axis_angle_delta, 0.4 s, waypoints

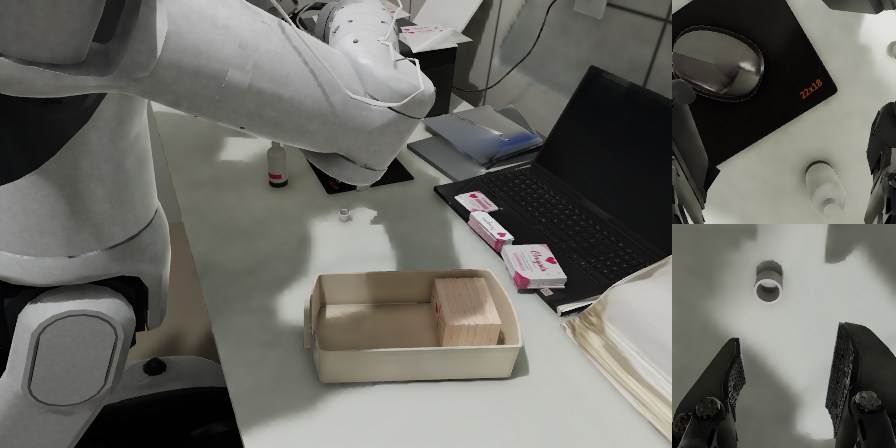R 371 75 83, 2 2 -100, 59 -81 -1, 46. L 391 228 183, 49 -33 -81, -56 -83 0, 84. Camera 58 -647 551, 30 76 -58, 93 -36 0

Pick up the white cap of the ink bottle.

right position: -0.8 1.0 -2.1; rotation: -0.85 0.50 -0.17 1.6; gripper: 4.4
left position: 0.0 0.0 0.0; rotation: 0.92 -0.39 -0.04 0.1; gripper: 8.4
